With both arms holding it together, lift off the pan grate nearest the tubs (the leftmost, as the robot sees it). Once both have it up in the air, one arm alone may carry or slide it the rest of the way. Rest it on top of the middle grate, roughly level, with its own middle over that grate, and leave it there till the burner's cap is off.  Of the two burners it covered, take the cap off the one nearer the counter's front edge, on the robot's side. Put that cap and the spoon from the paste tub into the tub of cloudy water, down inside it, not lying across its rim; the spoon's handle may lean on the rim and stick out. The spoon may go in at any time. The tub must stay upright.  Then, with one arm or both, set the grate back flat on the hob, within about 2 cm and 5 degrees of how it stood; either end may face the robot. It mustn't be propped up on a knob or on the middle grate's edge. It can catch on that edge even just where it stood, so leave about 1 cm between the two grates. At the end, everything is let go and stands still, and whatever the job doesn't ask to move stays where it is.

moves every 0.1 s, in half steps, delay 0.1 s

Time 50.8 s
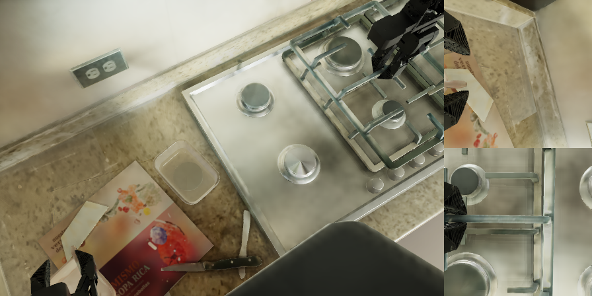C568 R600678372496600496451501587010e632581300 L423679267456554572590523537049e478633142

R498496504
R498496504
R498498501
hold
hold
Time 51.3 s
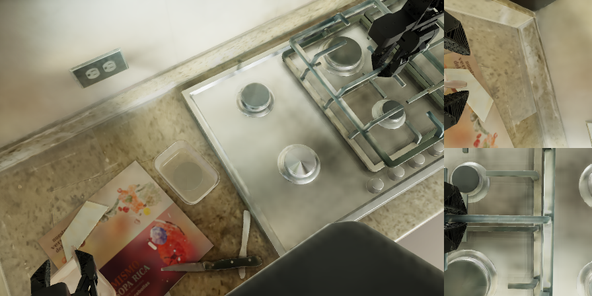C568 R600677373496600497451500587010e632581300 L423679267456554572590523537049e478633142

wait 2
R493502500e498500501
R471504501e493502507
R440510498e484506516
R408516491e476510524
R382518482e469512529
R369520470e464516533
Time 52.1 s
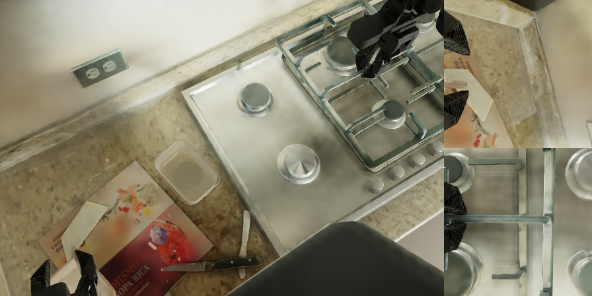C568 R588679373496600498452500588010e629582304 L423679267456554572590523537049e478633142

R359520460e458518534
R356520445e455522534
R361516431e453524533
R369512421e453524531
R384508418e454524528
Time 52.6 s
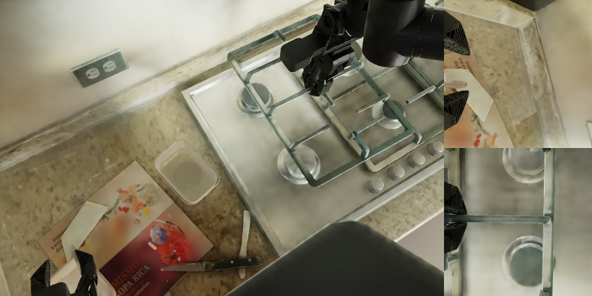C568 R556682361496600498453500588010e619587312 L423679267456554572590523537049e478633142

R398506418e456524524
R414502423e459522519
R433500432e466520514
R452500446e474514511
R471500466e485508506
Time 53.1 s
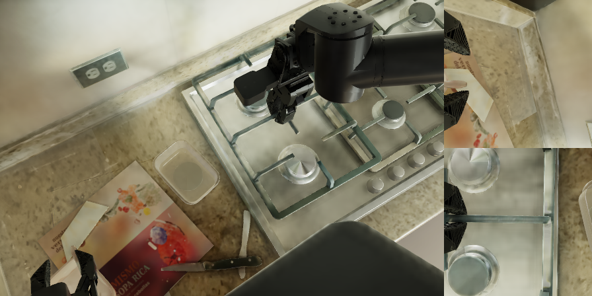C568 R535683344496600497452500588010e609592317 L423679267456554572590523537049e478633142

R487500485e492504503
R497502495
R498502497
R498502497
R498502497
R498502497
hold
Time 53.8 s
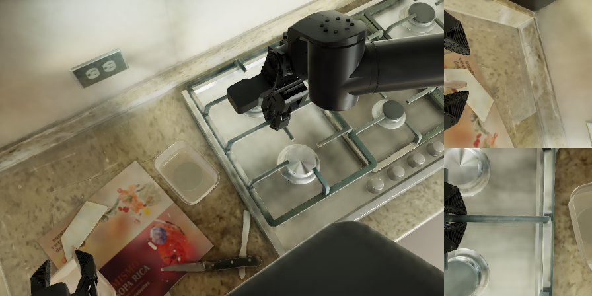C568 R533683341496600497451501587010e607593317 L423679267456554572590523537049e478633142

hold
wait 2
R500512500
R500522500
R502528499
R502528499
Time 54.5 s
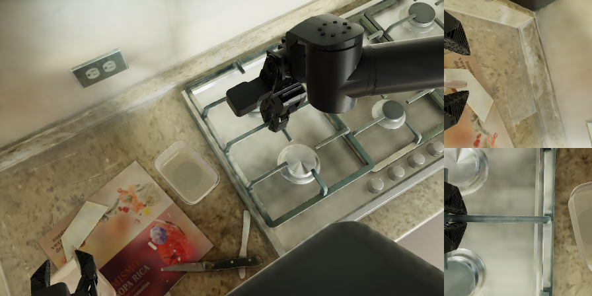C568 R532686341495600497451500587010e607594317 L423679267456554572590523537049e478633142

R503526498
R503524498
R504522499
R504520499
R504518499
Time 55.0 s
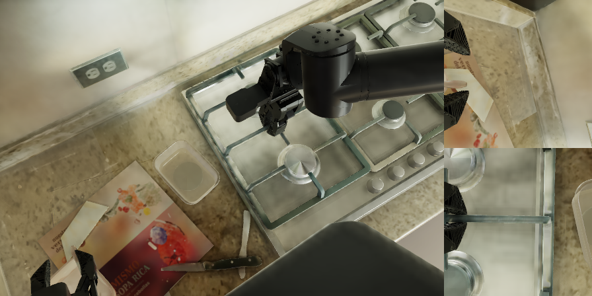C568 R532690341495600497451500587010e606596317 L423679267456554572590523537049e478633142

R503516498
R502516499
R503514500
R504514499
R504512499
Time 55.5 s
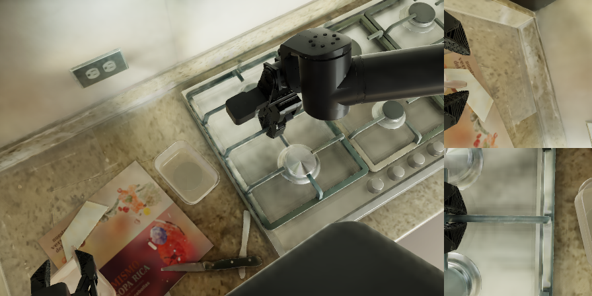C568 R532694341495600497451500587010e605598317 L423679267456554572590523537049e478633142

R503512498
R503512500
R503514500
R504514499
R503514498
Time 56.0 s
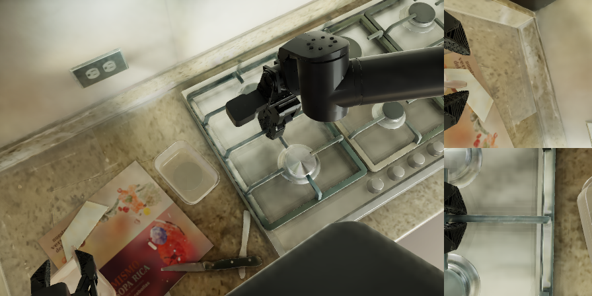C568 R532696341495600497451500587010e605598317 L423679267456554572590523537049e478633142

R503514498
R503512500
R504510499
R504506499
R503504498
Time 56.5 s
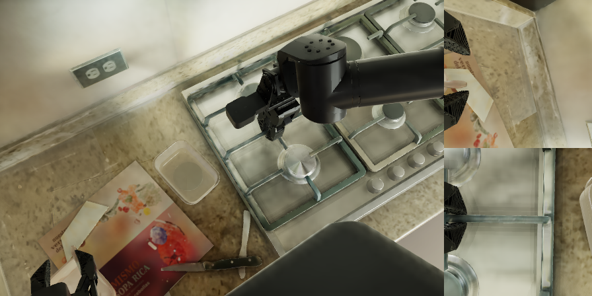C568 R532698341495600497451500587010e605599317 L423679267456554572590523537049e478633142

R503504498
R503504498
R503504498
R503504498
R503504498
R503504498
R503502498500500500536
R503502498500500500536
R503502498499500498531
R502502496499500498514
hold
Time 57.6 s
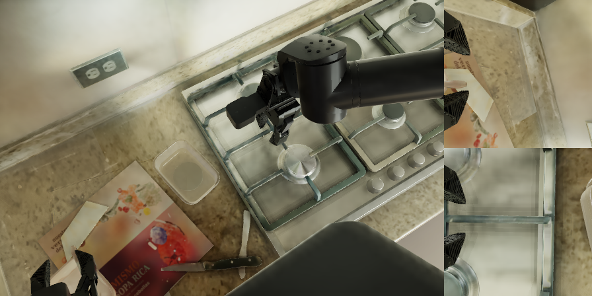C568 R532698341495600497451500587042e605599317 L423679267456554572590523537049e478633142

hold
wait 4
R500454500
R500408500
R495382511
R495380511
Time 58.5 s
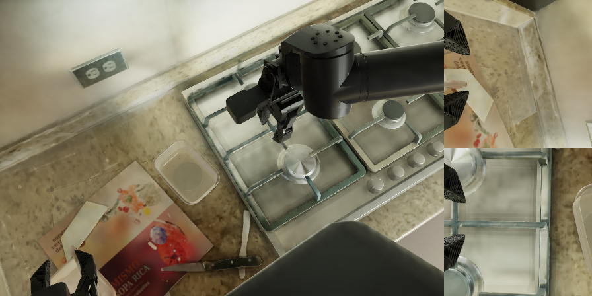C568 R533687340497600496451502587044e606595317 L423679267456554572590523537049e478633142

R495426511
R497472510
R501498502
hold
hold
L501518509500502497485
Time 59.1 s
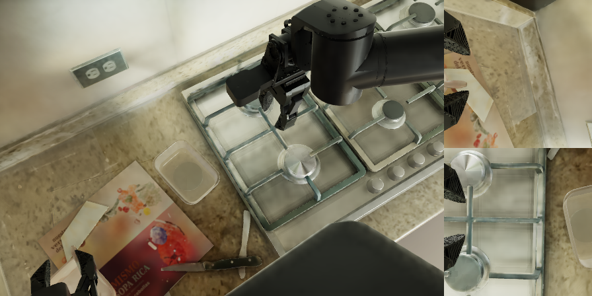C568 R532675341496600497451500587044e608590318 L423679267456554572590523537049e478633142

L503532515501504492485
L504534517501504492488
L498518511500502497495
L501516509e480502502
L501516509500502497500e478500501
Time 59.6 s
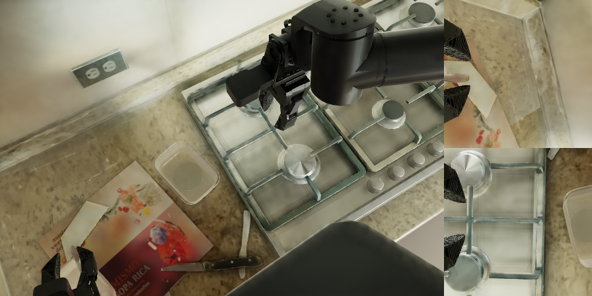C568 R532675341496600497451500587044e608590318 L424685269460556573592519535035e477635144

L502518506
L499514506500500497500
L501514504502500496500
L502514506
L501516504
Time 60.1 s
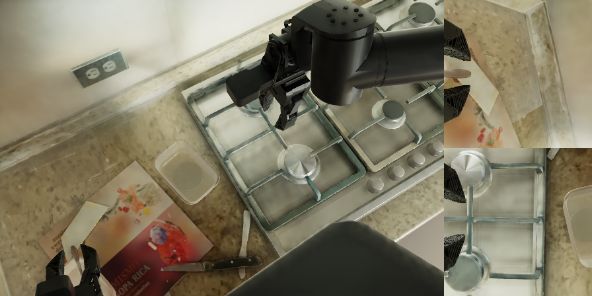C568 R532675341496600497451500587044e608590318 L424689271462556574592517534034e474635144

L501510504e486500500
Le486498498
hold
hold
hold
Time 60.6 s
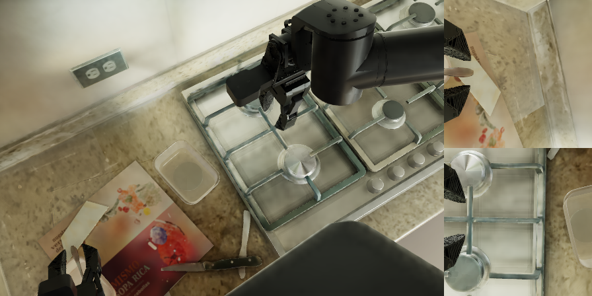C568 R532675341496600497451500587044e608590318 L424691271462556574592517535034e473635144

L501500502500502500465
L500500500500502500465
L500500500500500500476
L500500500500500500490
L500500500500500500490
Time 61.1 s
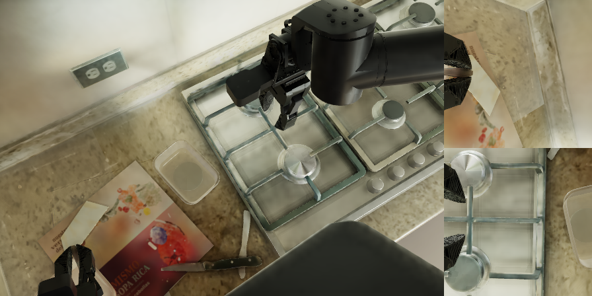C568 R532675341496600497451500587044e608590318 L424690271463556574593517534011e472636145

L500500500500500500490
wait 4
L495464521
L490428541
L487400558
L491400560
L516408557
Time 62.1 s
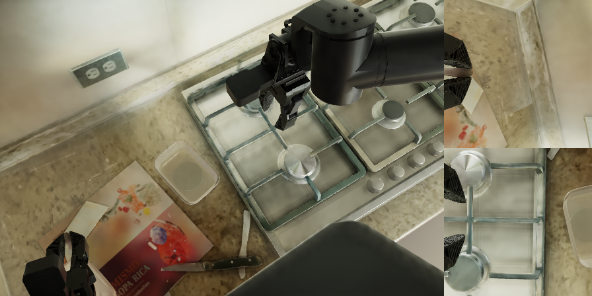C568 R532675341496600497451500587044e608590318 L423679278463558573593516534011e469641152

L538412554
L535446536
L511474519
Le490498500
hold
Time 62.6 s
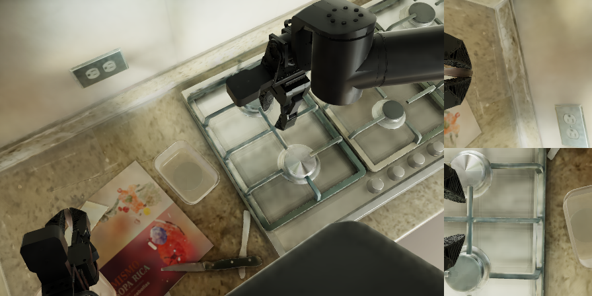C568 R532675341496600497451500587044e608590318 L429666286463556574593516534011e467648165

L494498499
hold
hold
hold
L509500513503502498490e496502508
L535504549507506493490e487510531
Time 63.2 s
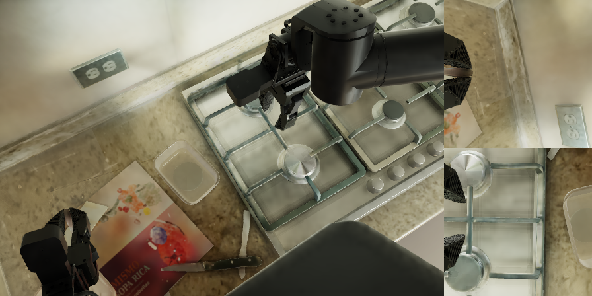C568 R532675341496600497451500587044e608590318 L429666287463555575593516534011e465648168

L570508593508512487490e476520563
L604506630512518482490e465522593
L628500647513520481490e460518609
L643504644507522483490e454510623
L643508630501522487490e452498629
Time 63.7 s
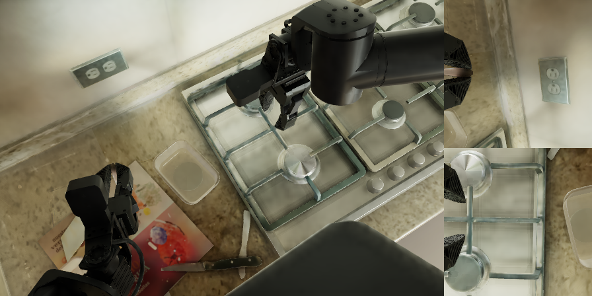C568 R532675341496600497451500587044e608590318 L452668313480553582597500524011e459651184

L626514607494518495490e452486627
L602524579488512501490e457476616
L572526557488508504490e463472597
L543526536489506508490e472474571
L518518519493502507490e482482544
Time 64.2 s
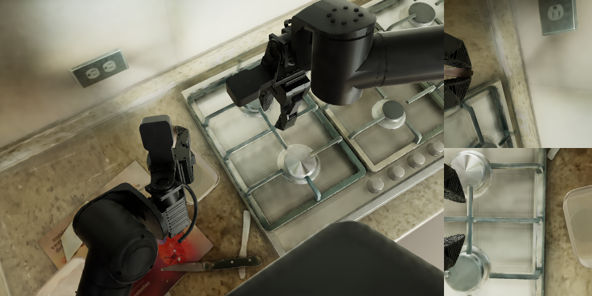C568 R532675341496600497451500587044e608590318 L478673334491560580599498513011e449648210

L507508507e493492517
L501504502
hold
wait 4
L499526498
L499544498
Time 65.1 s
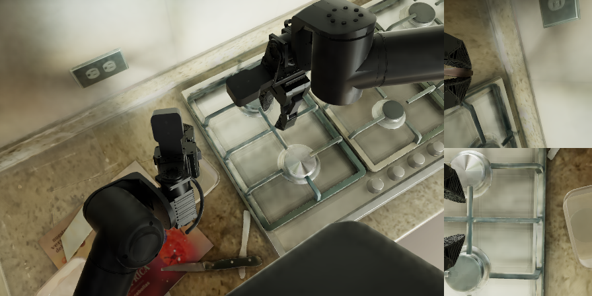C568 R532675341496600497451500587044e608590318 L479675336490561579599500513011e447646215

L499552496
L502530496
L502524496
L500524500e492496499
L500528497e490496500
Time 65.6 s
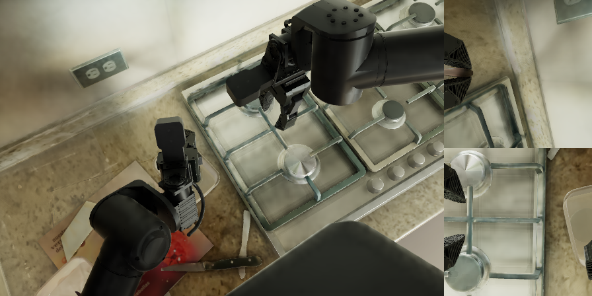C568 R532675341496600497451500587044e608590318 L479684336490561579599500513011e447646213

L499520498
L500514500
L498514501
L499516498
L500518497
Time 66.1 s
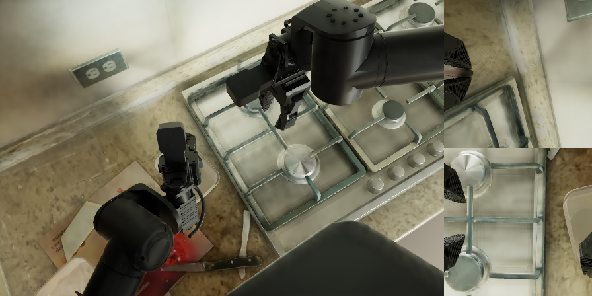C568 R532675341496600497451500587044e608590318 L479688336490561578599500513011e446646212

L500512497
L500506500
hold
hold
hold
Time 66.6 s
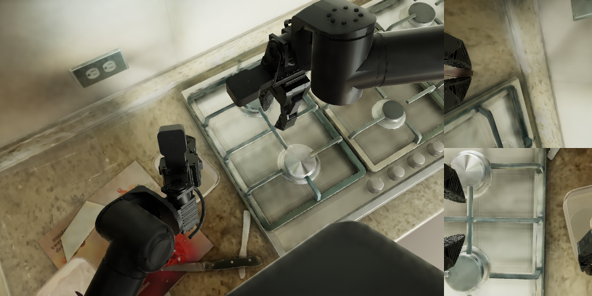C568 R532675341496600497451500587044e608590318 L479690336490562578599500513011e446646212

hold
L500498500500500500522
L502498499500500500522
L502500499500500500518
L500500500500500500508
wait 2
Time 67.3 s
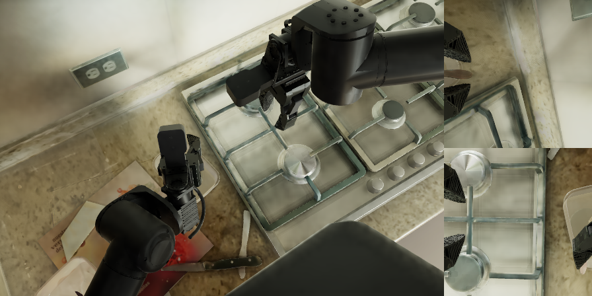C568 R532675341496600497451500587044e608590318 L479690336490561578599500513031e446646212

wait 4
L500464500
L500426500
L500398507
L499398506
L499438506
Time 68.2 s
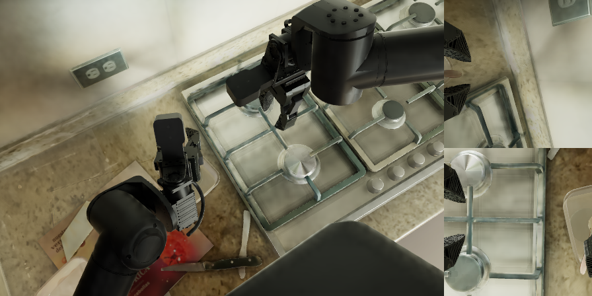C568 R532675341496600497451500587044e608590318 L479677335490562578599501513031e446645215

L497476507
hold
hold
hold
hold
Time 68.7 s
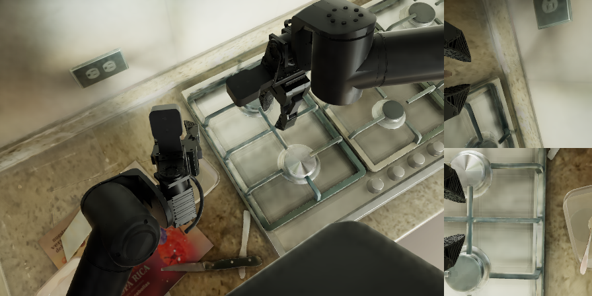C568 R532675341496600497451500587044e608590318 L479671336490561578599500513031e446644217

hold
hold
hold
hold
hold
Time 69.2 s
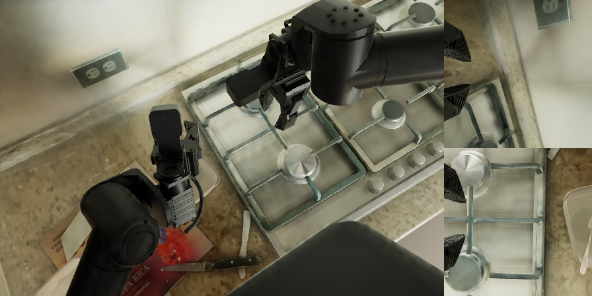C568 R532675341496600497451500587044e608590318 L479671336490561578599500513031e446644216

hold
hold
hold
hold
hold
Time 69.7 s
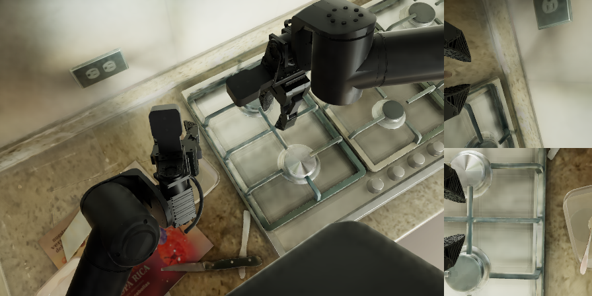C568 R532675341496600497451500587044e608590318 L479671336490561578599500513031e446644216

done
